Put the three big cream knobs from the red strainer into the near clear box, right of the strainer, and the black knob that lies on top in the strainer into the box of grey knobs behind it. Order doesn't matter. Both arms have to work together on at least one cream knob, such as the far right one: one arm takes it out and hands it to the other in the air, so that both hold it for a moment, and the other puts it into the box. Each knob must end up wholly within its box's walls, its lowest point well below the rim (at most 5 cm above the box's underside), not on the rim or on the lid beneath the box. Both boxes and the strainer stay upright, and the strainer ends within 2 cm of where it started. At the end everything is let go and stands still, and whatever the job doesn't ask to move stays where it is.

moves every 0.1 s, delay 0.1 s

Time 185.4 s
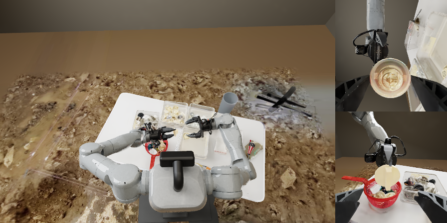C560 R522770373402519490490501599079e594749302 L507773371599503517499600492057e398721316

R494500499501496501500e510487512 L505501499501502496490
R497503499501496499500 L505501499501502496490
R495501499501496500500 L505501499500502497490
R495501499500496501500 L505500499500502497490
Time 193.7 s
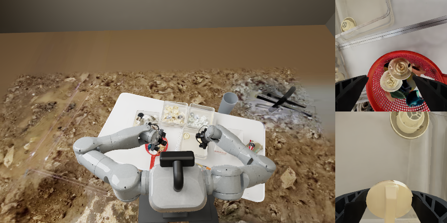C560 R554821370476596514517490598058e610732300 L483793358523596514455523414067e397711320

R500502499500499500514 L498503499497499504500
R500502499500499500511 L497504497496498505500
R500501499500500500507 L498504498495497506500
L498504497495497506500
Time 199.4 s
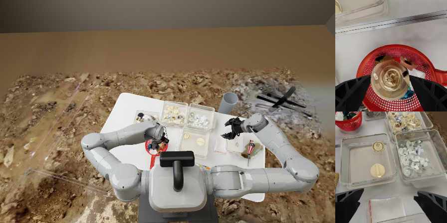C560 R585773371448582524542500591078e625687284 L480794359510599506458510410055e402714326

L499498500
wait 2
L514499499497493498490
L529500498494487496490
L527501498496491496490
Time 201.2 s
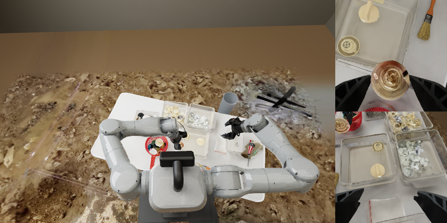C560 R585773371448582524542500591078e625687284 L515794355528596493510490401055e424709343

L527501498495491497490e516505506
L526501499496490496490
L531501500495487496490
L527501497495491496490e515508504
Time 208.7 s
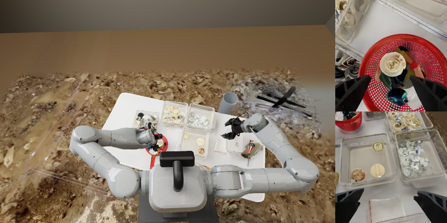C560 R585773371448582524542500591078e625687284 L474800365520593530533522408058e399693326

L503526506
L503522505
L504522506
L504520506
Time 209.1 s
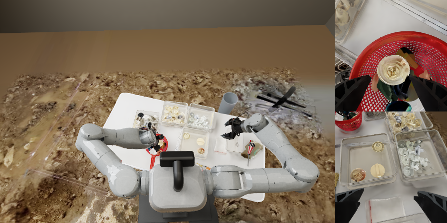C560 R585773371448582524542500591078e625687284 L475810367520593529533522408058e403697331

L503515505
L502509504
L502506502e501509500
L502504501e500507499
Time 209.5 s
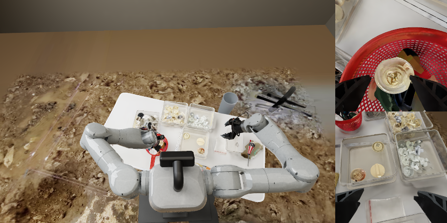C560 R585773371448582524542500591078e625687284 L476814369520593530533522408058e406700333

L501503500
L499501501500500501492
L500500500500500501492
L501500500500500500484
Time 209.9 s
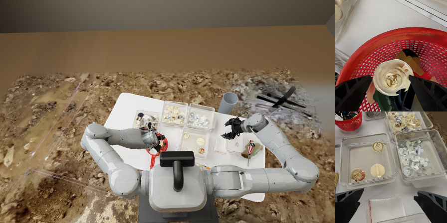C560 R585773371448582524542500591078e625687284 L476815369519594530533522408052e406702333

L501500500500500500484
L501500500500500500484
L501500500500500500492
L500500500500500500492
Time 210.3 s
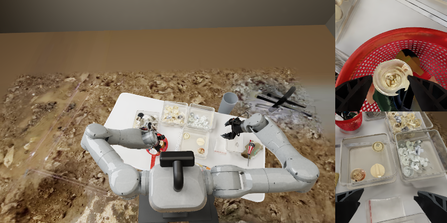C560 R585773371448582524542500591078e625687284 L477815369520594530533522408051e406702332

L499493499500500500492
L499486498
L499471498
L498460498
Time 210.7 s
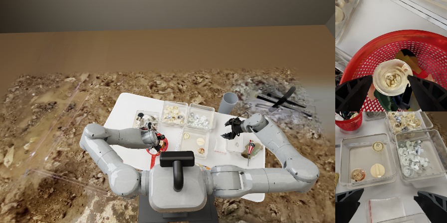C560 R585773371448582524542500591078e625687284 L476809368519594529533522408051e404699331

L499454499
L499454498
L500472499
L501489501
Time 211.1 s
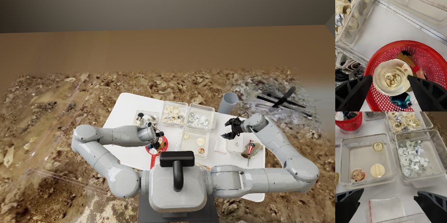C560 R585773371448582524542500591078e625687284 L476794367520593530533522408051e400692327

hold
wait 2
L514500499498500501490
L529500498496499502490
L539500498496500503490
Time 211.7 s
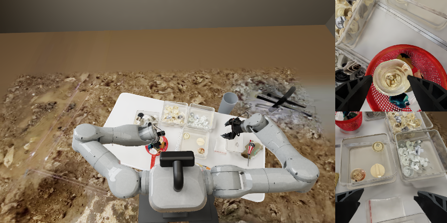C560 R585773371448582524542500591078e625687284 L481794366518595527533520408051e403692330

L525500500
L526500500498501501490e527493522
L530501498496500502490e536491526
L537499500497501503490
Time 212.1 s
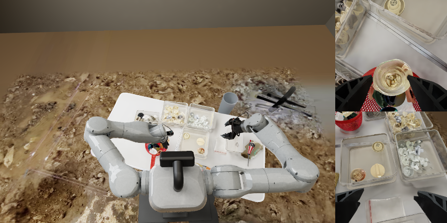C560 R585773371448582524542500591078e625687284 L493794364515597521533515407051e414693339

L524500502
L526500500497500502490
L530501498495499503484e542489518
L539500499496500502484e550485518
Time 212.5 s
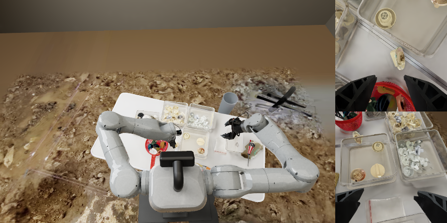C560 R585773371448582524542500591078e625687284 L505794362511598515533511406035e427691346

L522500503499500502487
L500500500500500500495
L500500500
L502500500
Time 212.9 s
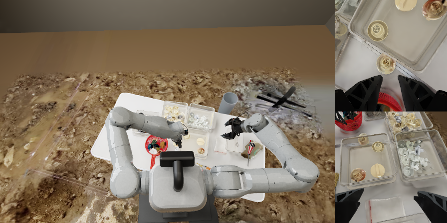C560 R585773371448582524542500591078e625687284 L509794362510599514533510406022e436688349

L504500501
hold
hold
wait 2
L500504501501508501540
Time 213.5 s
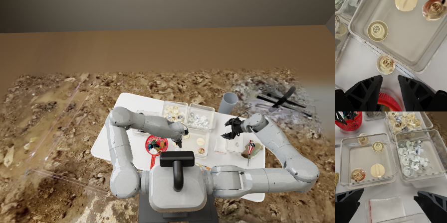C560 R585773371448582524542500591078e625687284 L510794363510598514533510406022e436688349

L498507502503515501540
L495509501503517502532e508486501
L494510500502517502513e512481501
L493508504504518503500
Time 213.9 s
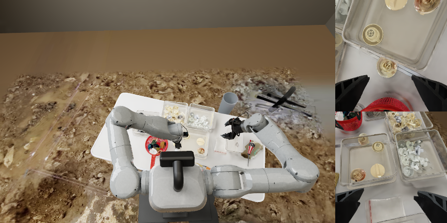C560 R585773371448582524542500591078e625687284 L510797363513598516509514401067e438686349

L492508503504518502500
L494508502503518502500
L494508502503517502500
L496505502502510501500
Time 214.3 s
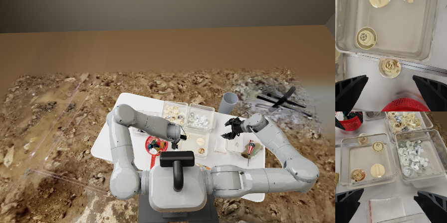C560 R585773371448582524542500591078e625687284 L509800364516597517483520403067e441682349

L495504502502508501500
L497505502502511501500
L496505502502511502500
L496505503502510501500
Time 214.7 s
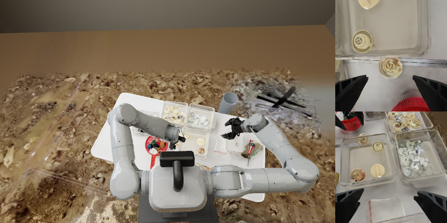C560 R585773371448582524542500591078e625687284 L507802365517597517470522407067e443680349

L496504502502510501500
L495505502502510502500
L497504502502508501500
L498502502501504500500
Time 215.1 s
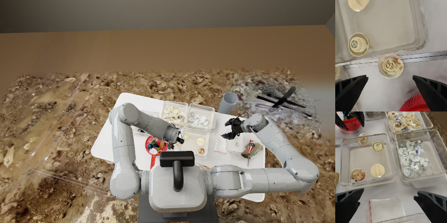C560 R585773371448582524542500591078e625687284 L507804365518597518457524413067e445678349

L498500501
hold
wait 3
L502514502500502500500
L504525504
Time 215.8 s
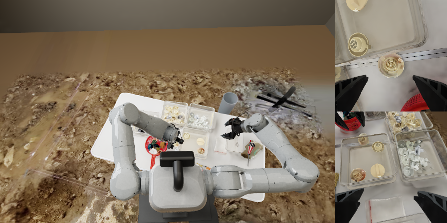C560 R585773371448582524542500591078e625687284 L507805367519596518455525414067e446680349

L503528502499503500500
L502516501
L501513501
L503514502
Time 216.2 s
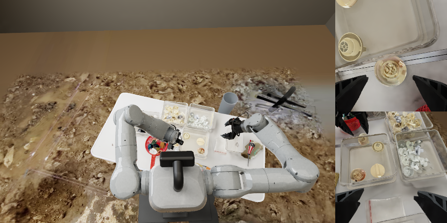C560 R585773371448582524542500591078e625687284 L508813368520597517453524415067e449686350

L503515501e501517502
L502511501e499513501
L502508500
L502507501
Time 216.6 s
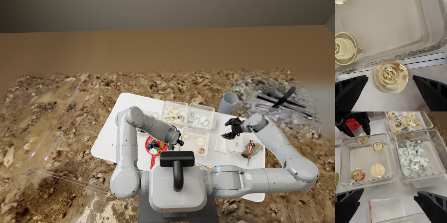C560 R585773371448582524542500591078e625687284 L508818368520597517453524415067e450690351

L502507500
L502506500
L501505500
L502505500
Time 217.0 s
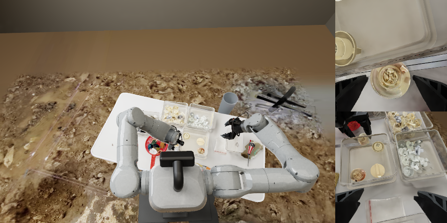C560 R585773371448582524542500591078e625687284 L509820369520597517453524415067e450692351

L502505500
L501504500
L500503499
L501502499500500500492
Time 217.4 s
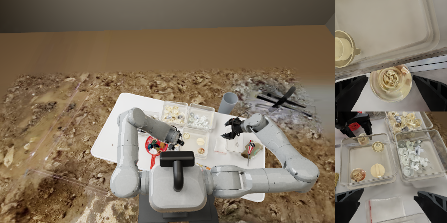C560 R585773371448582524542500591078e625687284 L509821369520597517453524415067e451693351

L501501499500500500492
L501501499500500500484
L501501499500500500484
L501501499500500500484
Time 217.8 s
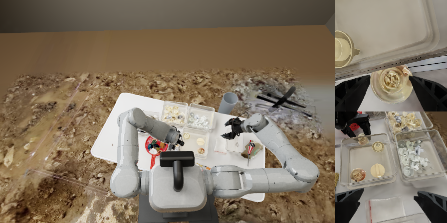C560 R585773371448582524542500591078e625687284 L509821369520597517453524415055e451693351

L500501500500500500492
L500501499500500500492
L500500499500500500492
hold
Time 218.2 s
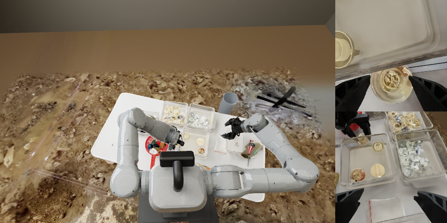C560 R585773371448582524542500591078e625687284 L510821369520597517453524415055e451693351

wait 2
L500501500500500500514
L500501500500500500511
L500500500500500500507
hold
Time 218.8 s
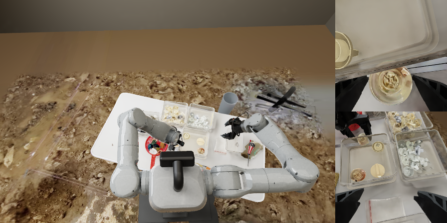C560 R585773371448582524542500591078e625687284 L510821368520597517453524415066e451693351

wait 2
L500501500
L499502499
L499502499
L500503499
L500502499500500500492
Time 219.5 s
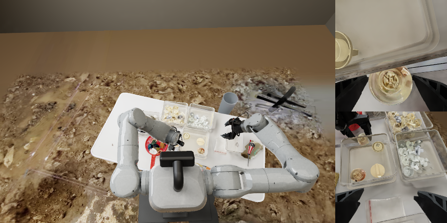C560 R585773371448582524542500591078e625687284 L509822368520597517453524415066e451693351

L500501499500500500492
L500501499499500500484
L500501499499500500484
L500501500500500500484
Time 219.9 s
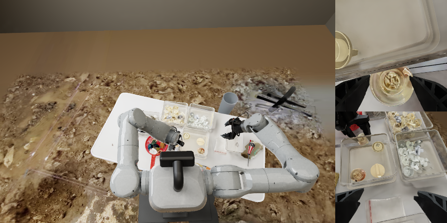C560 R585773371448582524542500591078e625687284 L509822368520597517453524415055e451694351

L500501499500500500492
L500501499500500500492
L500501499500500500492
hold
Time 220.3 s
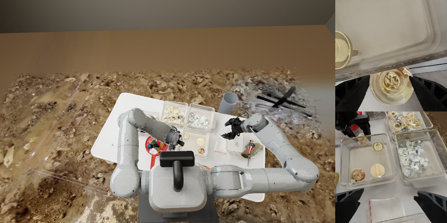C560 R585773371448582524542500591078e625687284 L510822369520597517453525415055e451693351

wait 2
L499494499
L497487500
L495473502
L494464504
L496460504
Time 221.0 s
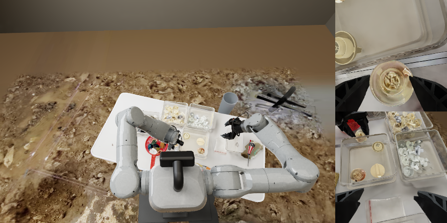C560 R585773371448582524542500591078e625687284 L508814368520597516453524415055e448687350

L497460503
L499459502e481476492
L501459502e480478491
L503474502
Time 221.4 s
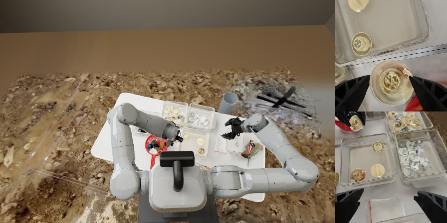C560 R585773371448582524542500591078e625687284 L506799368519597516453524415055e443677348

L502490502
hold
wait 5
L515498497498502503490
L529497493496504505490
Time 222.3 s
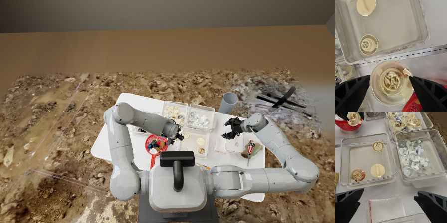C560 R585773371448582524542500591078e625687284 L508796368517597515452522415055e444675348

L538496493497505504490
L536499493497505505490
L537501493496505505490
L536501493496505505490e533513502
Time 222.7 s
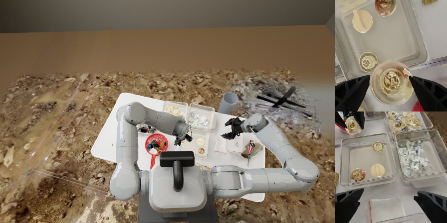C560 R585773371448582524542500591078e625687284 L522795364511599509445513418055e457677349

L525515496496505506490e530522502
L518529496495506506490
L511532496495505505490
L506529499498503504490
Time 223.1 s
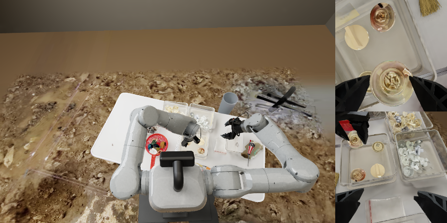C560 R585773371448582524542500591078e625687284 L529804362503600502438503422055e469685349

L502526500
L501523498499502501490e501526501
L501519499e497525501
L502515498498499500490
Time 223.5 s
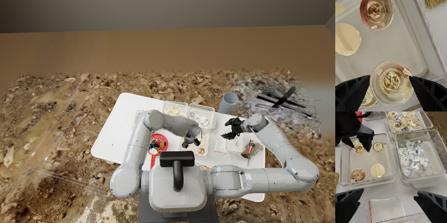C560 R585773371448582524542500591078e625687284 L530813363500600501436501423055e473693348

L501508499
L501507499
L502508498
L502508498e498513500
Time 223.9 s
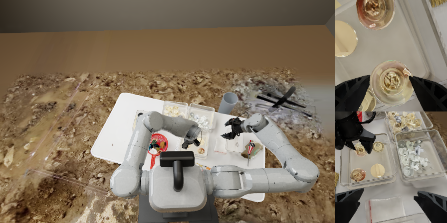C560 R585773371448582524542500591078e625687284 L529816363500600500437500422055e472697349

L502507499e496513500
L502506498
L501506499
L501506500
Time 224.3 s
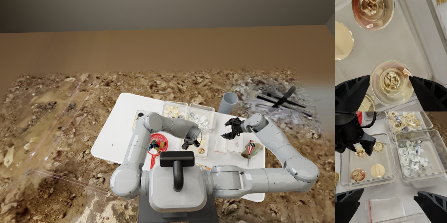C560 R585773371448582524542500591078e625687284 L530818362500600500436500423055e472700348

L501505500
L502502499500501500514
L502501499500501500511e498506500
L502501499500501500508e497506500
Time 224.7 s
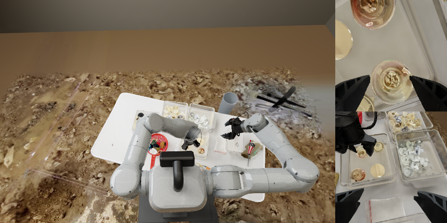C560 R585773371448582524542500591078e625687284 L530819363499600501436500423065e472701348

L502501498
hold
hold
hold
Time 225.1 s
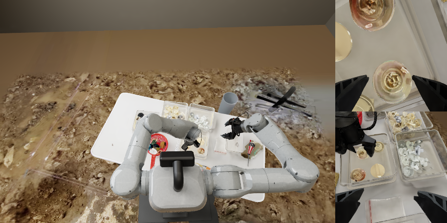C560 R585773371448582524542500591078e625687284 L530819362500600500436500423065e471702348

hold
hold
hold
hold
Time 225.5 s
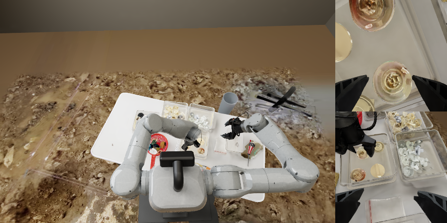C560 R585773371448582524542500591078e625687284 L530819362500600500436500423065e471701349

L500490500
L500480500
L500463502
L500452502
L496448503e478470503
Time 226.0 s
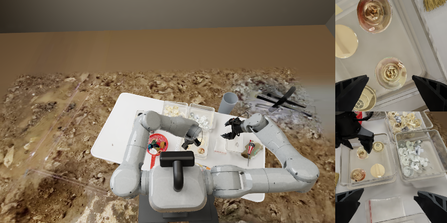C560 R585773371448582524542500591078e625687284 L530807362499600500436499423065e467694349

L491449502e474472502
L477459502500500499513
L465467503500500499513
L460477503500500500508
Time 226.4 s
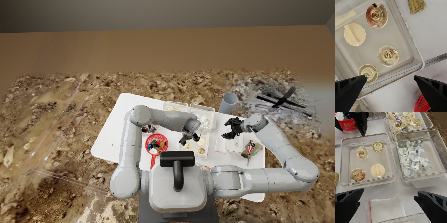C560 R585773371448582524542500591078e625687284 L521790363500600500436500423077e456683350

L466483502
L471488501
L481492501e480496497
L485493501e483498497
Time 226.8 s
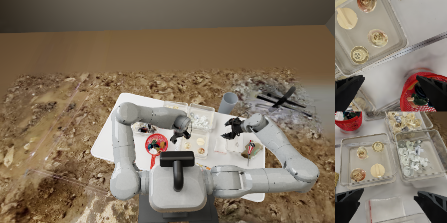C560 R585773371448582524542500591078e625687284 L509785365499600501436500423078e445677349

L486494499
L486494500
L487495500
L490495500
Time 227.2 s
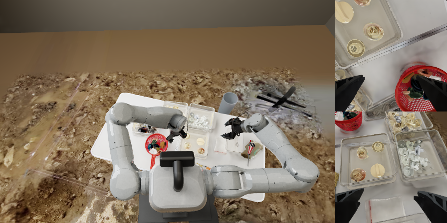C560 R585773371448582524542500591078e625687284 L505783364500600500436500423078e440676347

L491496500
L493497501
L494498501
L494498500
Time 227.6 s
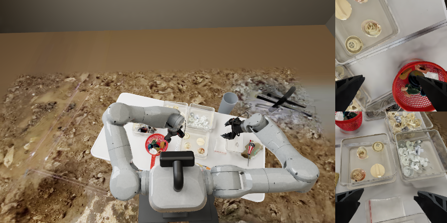C560 R585773371448582524542500591078e625687284 L502781365500600500436500423078e437675347

L494497500
L494497500
L496498500
L498500500
